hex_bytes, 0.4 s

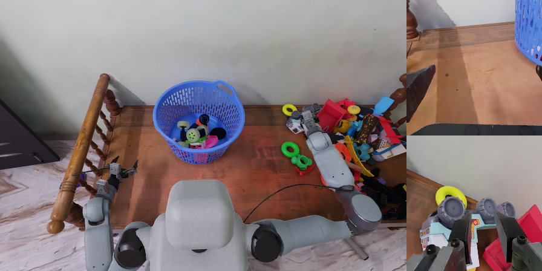R 611 955 784, 21 40 89, 81 -58 7, 26. L -356 1002 514, 19 27 95, 98 0 -19, 101. Camera 1152, 2 84 55, 100 -3 0

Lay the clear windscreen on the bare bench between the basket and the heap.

65C8E88F26F27B7925C07800800800800800800000
